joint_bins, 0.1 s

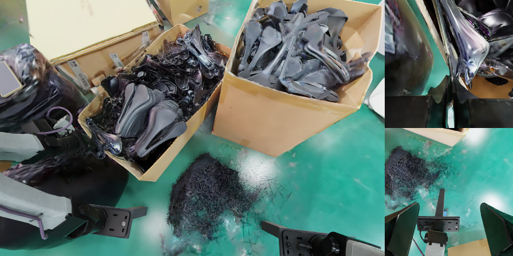R joints -10 85 111 -88 -5 -11, 271 -373 760, 47 0 -88, 2 -100 2, 87. L joints 42 113 37 7 19 4, 256 490 360, 48 -1 -88, 50 -82 28, 4. Camera 96 10 1063, 37 9 -93, 10 -99 -5

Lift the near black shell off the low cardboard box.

128 128 128 128 128 128 255 128 115 129 115 128 128 0
